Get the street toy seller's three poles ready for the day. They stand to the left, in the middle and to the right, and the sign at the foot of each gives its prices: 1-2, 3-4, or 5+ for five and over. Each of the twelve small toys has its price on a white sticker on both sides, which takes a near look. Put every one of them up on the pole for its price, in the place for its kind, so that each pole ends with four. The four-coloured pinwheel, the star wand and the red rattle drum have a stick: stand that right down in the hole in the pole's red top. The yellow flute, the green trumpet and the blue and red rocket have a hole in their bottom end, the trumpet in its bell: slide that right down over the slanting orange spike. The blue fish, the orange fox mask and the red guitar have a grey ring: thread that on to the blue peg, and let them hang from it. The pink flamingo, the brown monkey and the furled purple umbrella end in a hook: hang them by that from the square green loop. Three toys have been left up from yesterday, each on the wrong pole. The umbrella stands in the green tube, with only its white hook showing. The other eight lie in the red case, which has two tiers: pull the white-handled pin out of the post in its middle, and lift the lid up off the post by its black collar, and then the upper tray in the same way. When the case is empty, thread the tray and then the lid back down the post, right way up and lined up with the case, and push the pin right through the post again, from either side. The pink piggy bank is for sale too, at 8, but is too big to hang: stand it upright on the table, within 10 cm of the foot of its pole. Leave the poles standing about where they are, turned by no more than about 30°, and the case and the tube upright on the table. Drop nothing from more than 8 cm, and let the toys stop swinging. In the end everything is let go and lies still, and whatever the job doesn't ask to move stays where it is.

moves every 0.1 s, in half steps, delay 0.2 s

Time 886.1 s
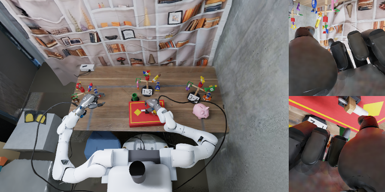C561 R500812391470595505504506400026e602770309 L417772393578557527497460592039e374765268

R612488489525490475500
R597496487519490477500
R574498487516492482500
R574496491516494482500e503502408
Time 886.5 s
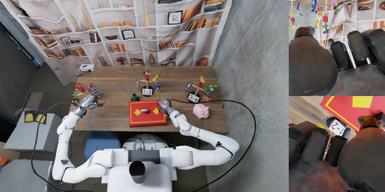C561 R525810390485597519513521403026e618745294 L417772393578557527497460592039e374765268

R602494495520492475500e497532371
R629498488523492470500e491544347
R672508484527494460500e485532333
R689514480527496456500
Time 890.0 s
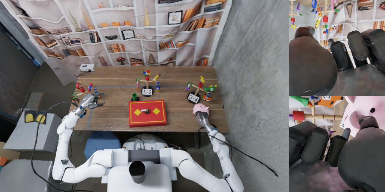C561 R617825383547548574571531436026e611752247 L417772393578557527497460592039e374765268

R502504508
R498504503500500500490
R494504501500500500490
R494502501500500500479
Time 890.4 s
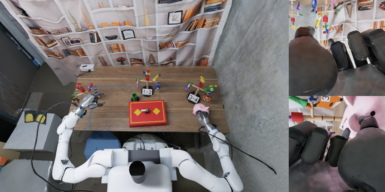C561 R618826384547548574571531436025e611753249 L417772393578557527497460592039e374765268

R496500502500500500484
R497498501500500500494
R497498501500500500494
R497498501500498500494
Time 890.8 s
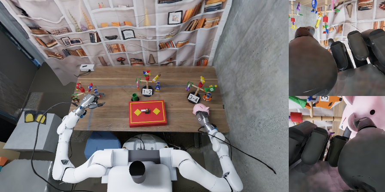C561 R618826385547548574570531436010e611753249 L417772393578557527497460592039e374765268

hold
hold
hold
hold
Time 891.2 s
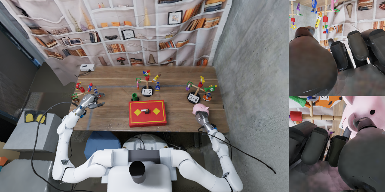C561 R617826385546548574570531436010e611753249 L417772393578557527497460592039e374765268

R500490500
R500482500
R499468502
R501460503
R501466503
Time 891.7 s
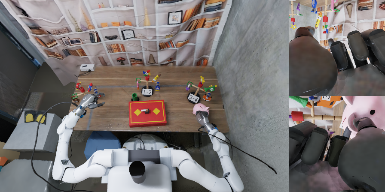C561 R617824384546548574571530436010e611752249 L417772393578557527497460592039e374765268

R499476502
R500488500
R500494500
hold
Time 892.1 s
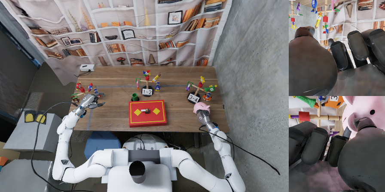C561 R617819385546548574571530436010e612750247 L417772393578557527497460592039e374765268

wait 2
R481488507
R462474516
R431454528
R412444535
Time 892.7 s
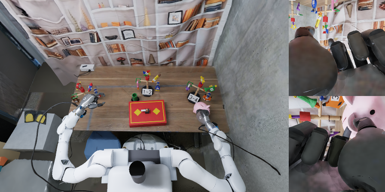C561 R616817385547548574570530435010e612749247 L417772393578557527497460592039e374765268

R399440539
R398442536
R396444535
R395444534
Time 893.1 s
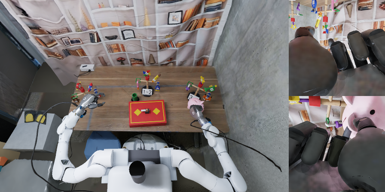C561 R600808392547549573570530435010e613747249 L417772393578557527497460592039e374765268

R392448530502494501494
R390454526500492500494
R391458524500492500494
R388460522502492501494
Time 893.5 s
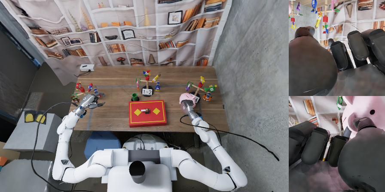C561 R581798398546548574571530436010e616746257 L417772393578557527497460592039e374765268

R388464518502494501494e506508570
R387470515500492500494e504506578
R396476513499490502494
R409480510502492501494
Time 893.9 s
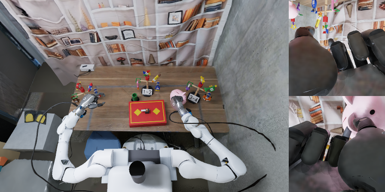C561 R560790402544548576573530438010e618745270 L417772393578557527497460592039e374765268

R432488507502494501494e501488564
R441496501500494500494e499500551
R447500502497494501494
R447496502500494500494
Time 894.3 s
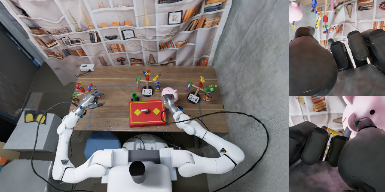C561 R544786405540548578575531442010e618743285 L417772393578557527497460592039e374765268

R435498502500494500494e479594527
R416498500499490502494e462626531
R394496500499486502494
R390494503500486500494
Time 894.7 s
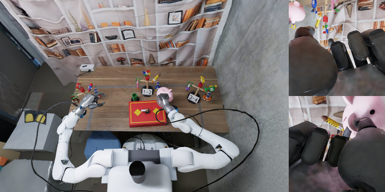C561 R532786405537549579577531445010e616752292 L417772393578557527497460592039e374765268

R382502498500484500494
R384508497500484500494
R387516494500482500494
R387520494500482500494
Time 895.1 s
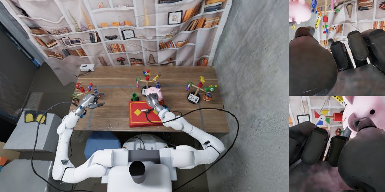C561 R511785405529549582582531452010e604771303 L417772393578557527497460592039e374765268

R388526492498482499494
R389528490498480499494
R391530489499480497494
R391532489499480497494
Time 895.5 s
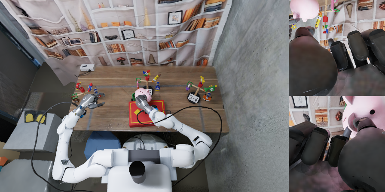C561 R489788404519549585587532463010e591780313 L417772393578557527497460592039e374765268

R391534489498478499494
R393536490500478500494
R395540492500478500494
R394542489498478499494
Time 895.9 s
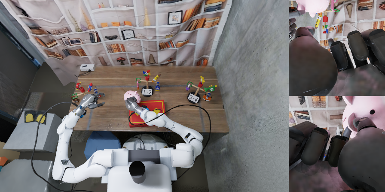C561 R467793403506549587591532475010e579785320 L417772393578557527497460592039e374765268

R395542492499478497494
R395542494499476497494
R397544495499476497494
R401546497499476497494
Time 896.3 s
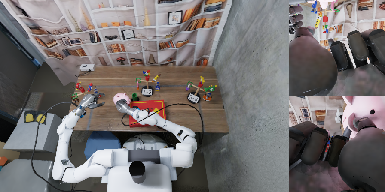C561 R445800401492549587594533490010e567786325 L417772393578557527497460592039e374765268

R398546498501476498494
R400546499501476498494
R400546502499476497494
R401546505499476497494
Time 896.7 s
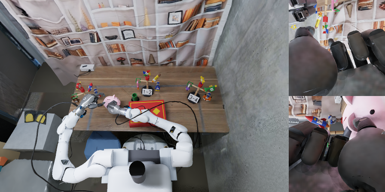C561 R424807400477549584594533507010e554784331 L417772393578557527497460592039e374765268

R405546510501478498494
R412548509502478497494
R448560508500486496494e438470513
R482568510500496496494
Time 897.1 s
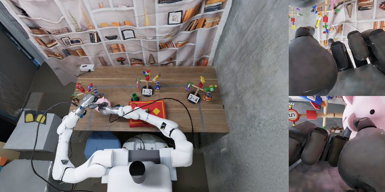C561 R403814399462549579591534524010e539779336 L417772393578557527497460592039e374765268

R504560509
R502538501
R499516497
R499510497
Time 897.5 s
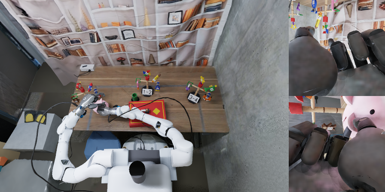C561 R398824401460549577591532527010e531776337 L417772393578557527497460592039e374765268

R498506496
R499506497
R499506497
R499506497
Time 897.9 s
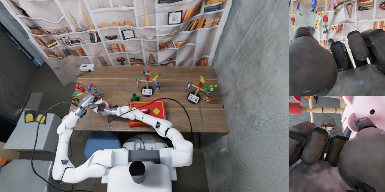C561 R398825401460549577591532527009e530777336 L417772393578557527497460592039e374765268

R499506497
R499504497
R501504498
R501504498
R501504498
R501504498
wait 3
R502500501500500500520
R503498502500500500520
R503498502500500500514
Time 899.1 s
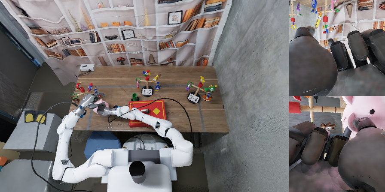C561 R398825400459549577591532527010e530777336 L417772393578557527497460592039e374765268

R500494504
R498492503
R498492503
R498492503
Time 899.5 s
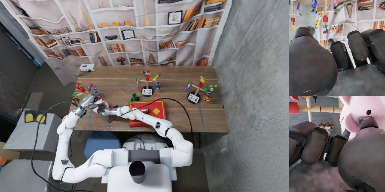C561 R399826400460549577591531528024e530777336 L417772393578557527497460592039e374765268

R499494502
R499494502
R499496502
hold
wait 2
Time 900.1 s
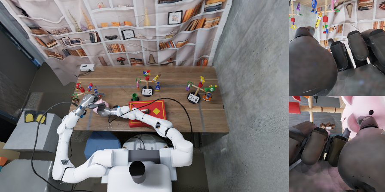C561 R398826400459549577591532528024e531777336 L417772393578557527497460592039e374765268

hold
R507492488
R513484475
R529470457496500502500
R541458445494500506500
R577444470482508515500
R604438496470514522500
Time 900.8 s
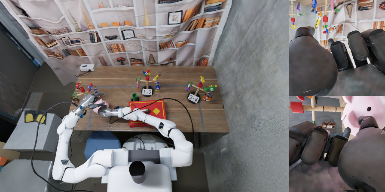C561 R403822396460550577591532526024e539779336 L417772393578557527497460592039e374765268

R624436520468518525500
R624436520468520525500
R623440517468520525500
R625442518469518523500
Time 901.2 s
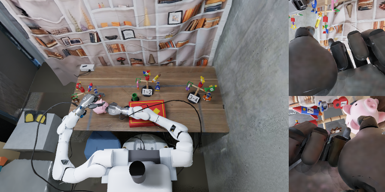C561 R425812395460560569587549508024e559784331 L417772393578557527497460592039e374765268

R628444520472520523500e596490456
R631446520472520523500
R629450516472520523500
R629452516473520521500
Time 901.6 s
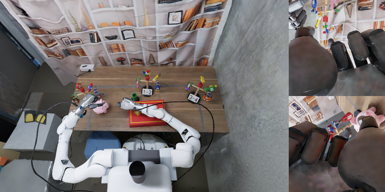C561 R450801398458568559577562484024e578784322 L417772393578557527497460592039e374765268

R632454515473520521500
R634456515473522521500
R635458513474522519506
R635460510476520520506
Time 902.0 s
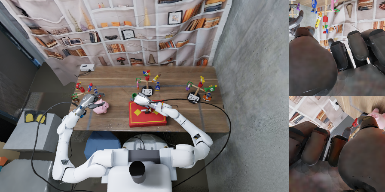C561 R475792401454573550563567460024e595778310 L417772393578557527497460592039e374765268

R636462508477520521500
R636466508477522519500
R636470504477522519500
R637468502478520520500
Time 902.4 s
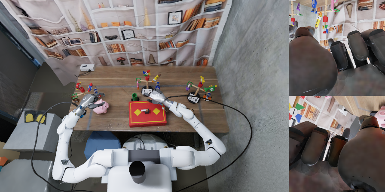C561 R502784402448574542545566439029e608767298 L417772393578557527497460592039e374765268

R640474497478520520505
R641474496481522519505e506492422
R641478488483522520500e495520417
R643476485484522523500
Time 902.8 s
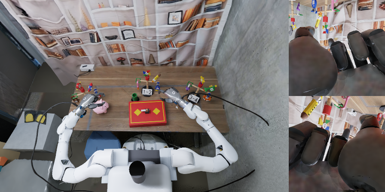C561 R528778402442573537525560424032e615755284 L417772393578557527497460592039e374765268

R627480480490518520500
R609486476494516517500
R572494479494510513500
R547496484496506510500
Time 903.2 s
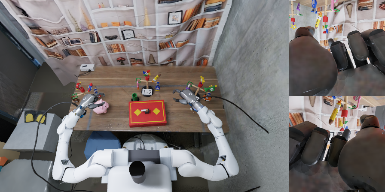C561 R553773398436567539506554416033e614759270 L417772393578557527497460592039e374765268

R520498491
R508504495
hold
hold
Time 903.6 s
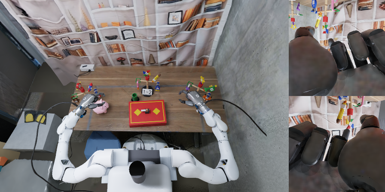C561 R561772396434564540499553415033e613760266 L417772393578557527497460592039e374765268

hold
hold
hold
hold
